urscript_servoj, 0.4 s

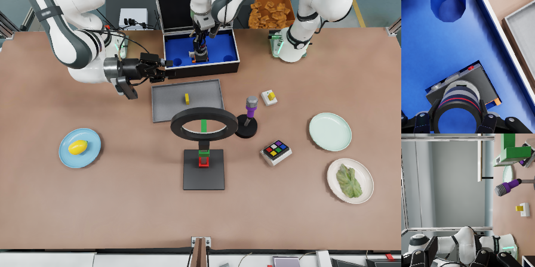R joints 22 -5 4 -147 111 105 -53, 369 -92 356, -1 100 0, -1 0 -100, 54. L joints -64 10 -22 -134 5 143 -156, 45 11 118, 0 -2 -100, 91 -41 0, 57. Camera 820 19 943, -33 -1 -94, 0 100 -1
servoj([0.3812, -0.0944, 0.0779, -2.5592, 1.9403, 1.8281, -0.9248]) # right
rq_move(99) # right
servoj([-1.1165, 0.1756, -0.3834, -2.3357, 0.0946, 2.4966, -2.7190]) # left
rq_move(92) # left

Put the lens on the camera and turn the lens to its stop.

rq_move(100) # right
servoj([-1.1205, 0.1948, -0.3775, -2.3387, 0.1078, 2.5169, -2.7295]) # left
rq_move(206) # left
